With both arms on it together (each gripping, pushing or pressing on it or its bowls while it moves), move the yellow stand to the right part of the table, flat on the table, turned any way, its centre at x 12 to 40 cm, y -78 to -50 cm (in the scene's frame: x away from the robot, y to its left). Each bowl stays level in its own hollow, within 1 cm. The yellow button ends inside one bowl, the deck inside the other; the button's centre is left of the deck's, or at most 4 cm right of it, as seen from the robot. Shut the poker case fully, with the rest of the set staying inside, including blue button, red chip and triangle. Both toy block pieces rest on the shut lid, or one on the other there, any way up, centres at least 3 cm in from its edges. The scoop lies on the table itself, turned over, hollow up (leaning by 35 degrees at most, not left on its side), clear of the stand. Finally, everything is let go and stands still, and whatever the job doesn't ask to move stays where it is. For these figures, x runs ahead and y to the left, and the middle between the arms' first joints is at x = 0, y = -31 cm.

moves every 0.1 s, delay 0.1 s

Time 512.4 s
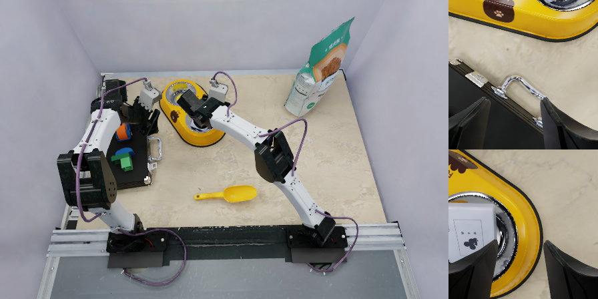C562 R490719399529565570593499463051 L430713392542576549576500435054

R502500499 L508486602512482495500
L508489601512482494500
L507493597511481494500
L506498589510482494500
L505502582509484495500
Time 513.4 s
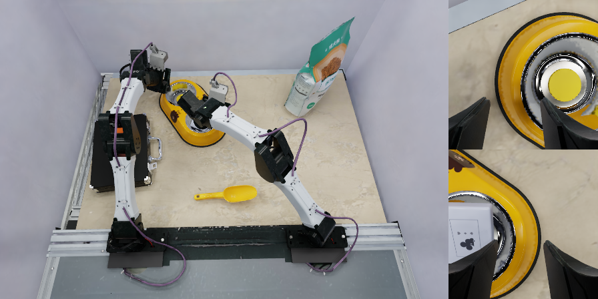C562 R491720399530565570593498463051 L431726447528568568593499462054

R499497501 L504477509506498499500
R500497501 L504478509506498499500
R499497501 L504479508506498499500
R500497501 L504479508506499499500
R500497501 L505478508506499499500
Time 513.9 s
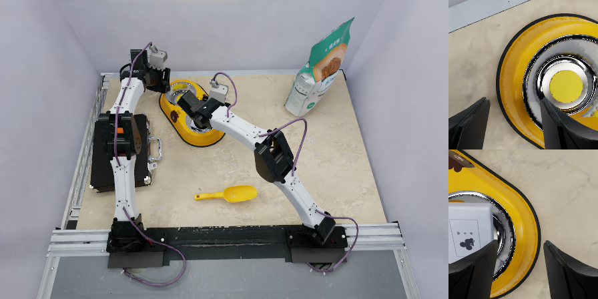C562 R491720399530565570593498463051 L431726447527568568593499464054

R500497501 L505479508506499499500
R500497501 L505479508506499499500
R500497501 L505479508506499499500
R499497501 L505479508506499499500
R499497501 L505479508506499499500
R499497501 L504479508506499499500
R500497501 L503479508506499499500
R500497501 L501480507505500499500
R500497501 L499481506505500500500
R499497501 L499484505504500500500
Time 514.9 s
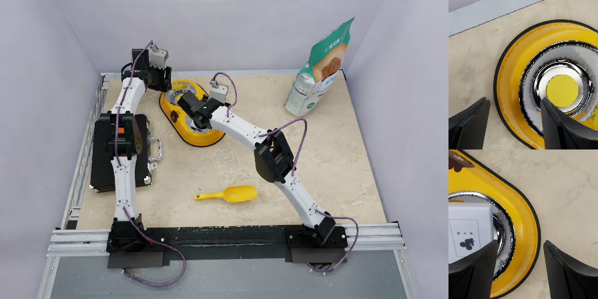C562 R491720399530565570593498463051 L432725448527566570594499465054

R499497501 L499488503
R500497501 L499488502
R500497501 L499488502
R499497501 L499488502
R499497501 L499489502
R499497501 L499489502
R500497501 L499488502
R498507501 L499500502
R496516501500501500500 L500511501503501500500
R496525501 L500522501
R496532501 L500531498
R497540500 L500526500
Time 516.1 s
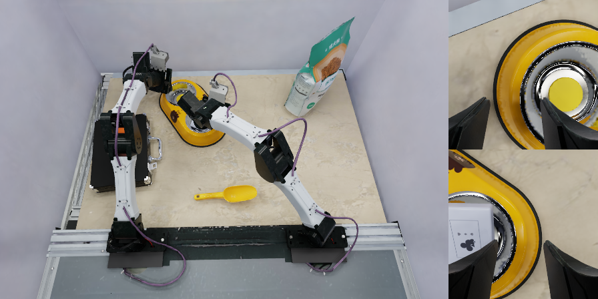C562 R491721399530565570593498463051 L432730449527566570594499465054

R497543499 L500523503503502500500
R496533501 L500516503
R495523501 L500511502
R495515502 L500512499
R497513501 L500514497
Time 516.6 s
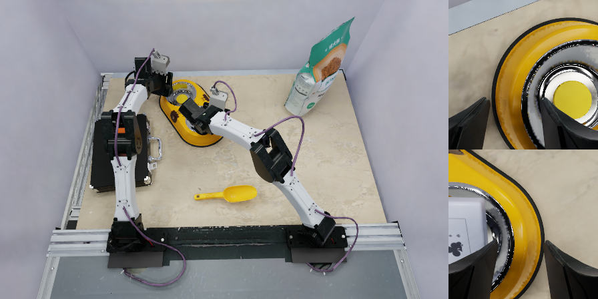C562 R491730399530565570593498462051 L432733450527563573594500465054

R498513499 L500515496
R498513499 L500516495
R499514499 L500516495497502500500
R499513499 L500516495497502500500
R499513499 L500516495497502500500
R499513499 L500516495497502500500
R499513499 L500516495497502500500
R499513498 L500516495497501500500
R499513498 L500515495
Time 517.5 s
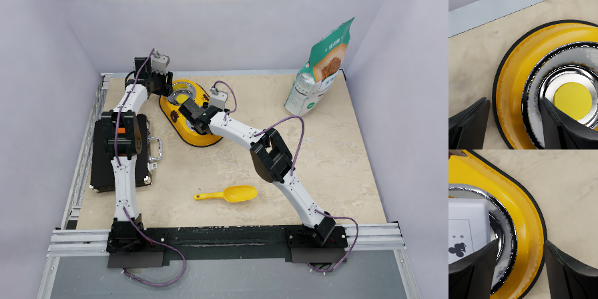C562 R490730399530565570593499462051 L432733450527563573594500465054

R499511498 L499512496
R500508499 L500507498
R500506500 L500504500
R500506500 L500503500
R500506499 L500504500
R500506499 L500504500
R500506499 L500504500
R500506499 L500504500
R500506499 L500504500
R500506499 L500503500
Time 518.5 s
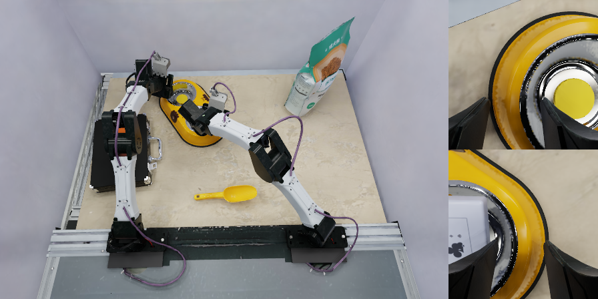C562 R490731399530565570593498462051 L432736449527564572594499465054

R500505499 L500502500
R500504499
hold
hold
hold
R500501500500500500481 L499499500501501500480
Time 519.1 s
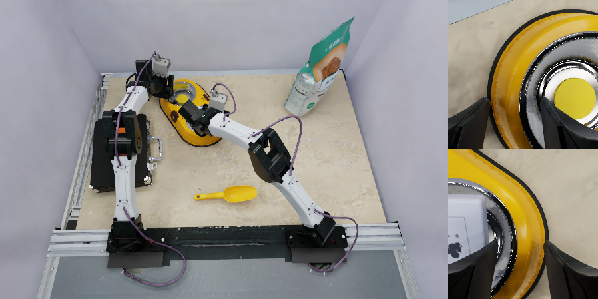C562 R490733399530565570592498462051 L432737449528565571593499464054

R500503500500500500481 L499501500501501500480
R500502500500500500486 L499501500500501501485
R500502500 L500505495
R499502500 L500505495
R499502500 L499506495
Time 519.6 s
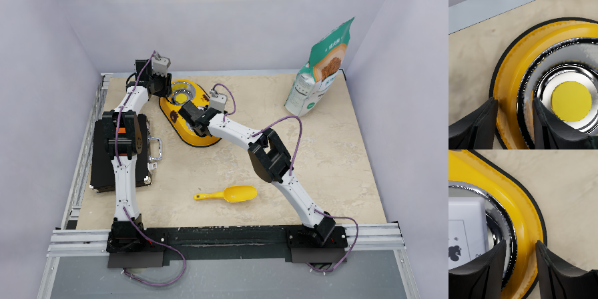C562 R490733399531564570592497462033 L432735450528562573593500464036

R499502500 L498505495
R499506500 L498508495
R499506500 L499508495
R513507496 L512508488497499500500
R526507492499497501500 L525509481497497500500
R538505488498496502500 L536510474497496500500
R547504485495494500500 L547509467495495500500
R546504488494493498500 L545508469494495499500
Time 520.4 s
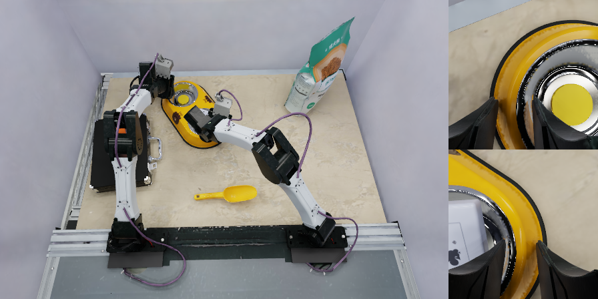C562 R496734396529561574592502462034 L437735449527560575594503465035

R545506489494493499500 L544507467493494499500
R543506488494492499500 L542507466492493498500
R539506488494492500500 L537507465492493498500
R541505486493491499500 L540506463492493498500
R542506486493491499500 L542506462492493498500
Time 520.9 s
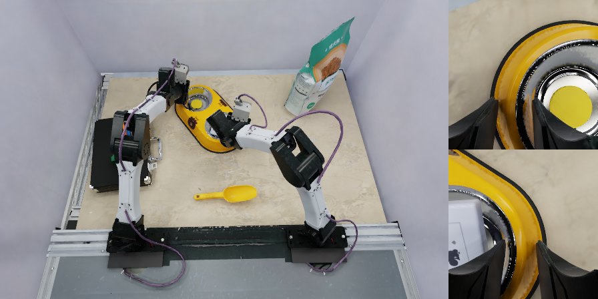C562 R513734392528561575593501464034 L452735442523560577595504469035

R538506486493491500500 L539506463492493498500
R540506484493491499500 L541506461493493498500
R540507484494490499500 L541506460493493498500
R536506484494490500500 L537506461493493498500
R538506482494490500500 L540507460493494498500
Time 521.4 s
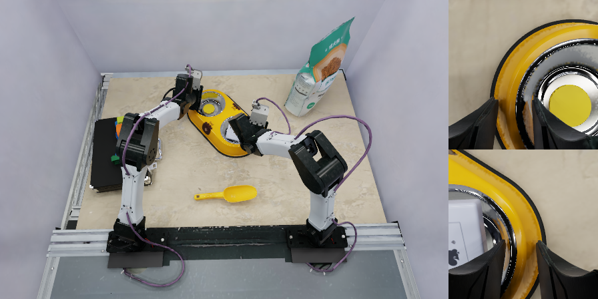C562 R529734388525561575595500468034 L466735434518560578597504474035

R538506482494489500500 L540506459493493498500
R534508482494489500500 L536506460493494498500
R536509481494489500500 L538506458493494498500
R536508481494489500500 L537506456493494498500
R532509481495489500500 L534506458492494498500
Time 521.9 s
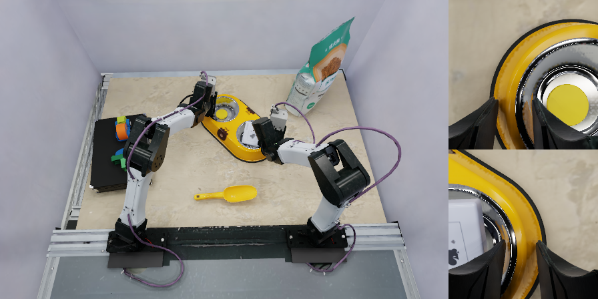C562 R545734383522561576596500472034 L479735426514559579598504479035

R534508478494488499500 L536507455492494499500
R534508478494488499500 L536507454492494499500
R530509478494487500500 L532507455492494500500
R532510476494487500500 L533507453492494500500
R532509475494486500500 L533506452492494500500
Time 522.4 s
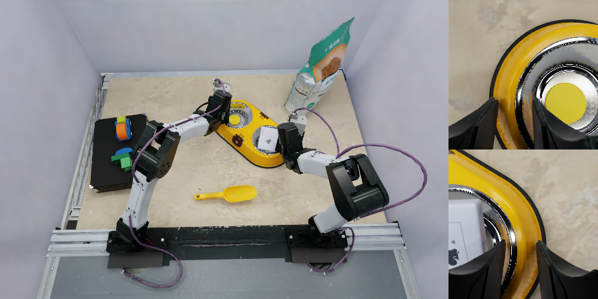C562 R561734378519561577597500476034 L493735417511558581599503485035

R528508476494487500500 L530507455492494500500
R530510475494487499500 L532507453492494500500
R530510474494486500500 L531507454492494501500
R526512475495486500500 L528507457493494501500
R527512472495486500500 L530507457494494501500
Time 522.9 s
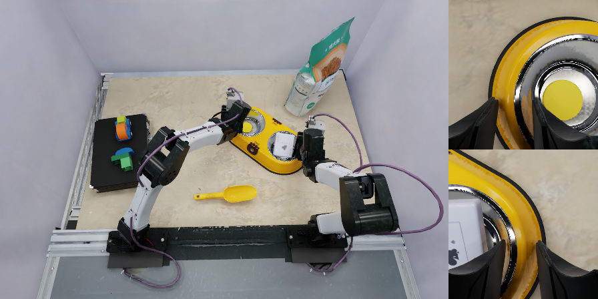C562 R576734371515561578598500481034 L506734405508560580599501489035

R526512471495485500500 L529509459495493501500
R522512472494485501500 L525510463495492501500
R522513471494485501500 L524512464495492502500
R517513472493485501500 L519512466495492503500
R513514472493485501500 L514514468496492503500
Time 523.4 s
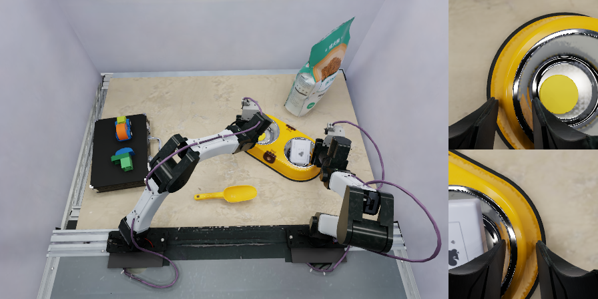C562 R591734365512560579599499485034 L519734393506560579600499493035

R508516473493486501500 L510514470496493503500
R500516477494487502500 L503514476496494504500
R498516479494488502500 L500514479495495505500
R497515479493490503500 L499514481495496505500
R497515478493491503500 L500514480496496505500
